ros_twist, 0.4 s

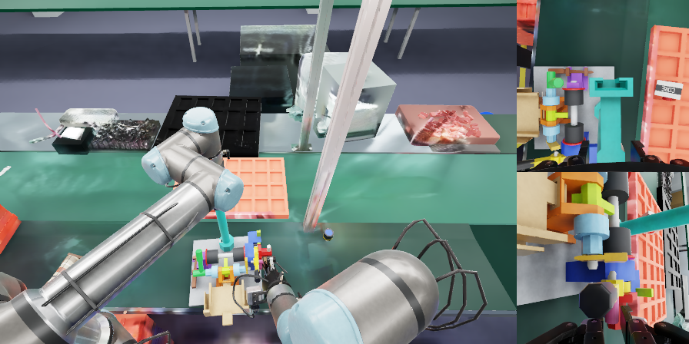R 344 8 94, 79 24 -56, 57 6 82, 21. L 449 165 288, 1 -2 -100, 99 14 1, 48. Camera -59 10 974, 68 4 -73, 5 -100 0

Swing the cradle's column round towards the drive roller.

right_twist: {linear: {x: 0.000, y: 0.000, z: 0.000}, angular: {x: 0.00, y: 0.00, z: 0.00}}
right_gripper: {position: 0.021}
left_twist: {linear: {x: 0.000, y: 0.000, z: -0.001}, angular: {x: -0.01, y: 0.00, z: 0.02}}
left_gripper: {position: 0.007}
